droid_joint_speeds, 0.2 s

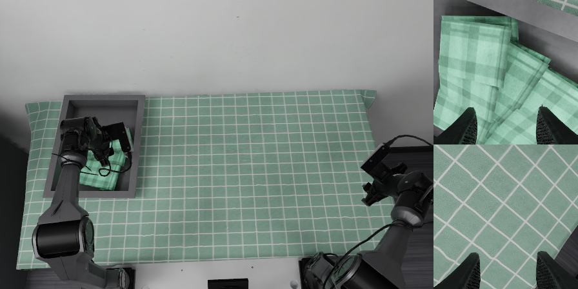R joints -42 76 -56 12 60 -90, 230 -453 178, 32 -6 -95, 62 -74 25, 38. L joints 5 100 -81 -2 64 79, 386 321 158, 21 3 -98, -94 -28 -21, 38. Camera 13 3 1046, 38 -2 -93, -5 -100 0

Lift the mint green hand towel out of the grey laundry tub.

[-0.06, 0.16, -0.13, -0.03, 0.08, -0.14, 0.65, -0.02, 0.22, -0.19, 0.02, 0.10, 0.15, 0.65]
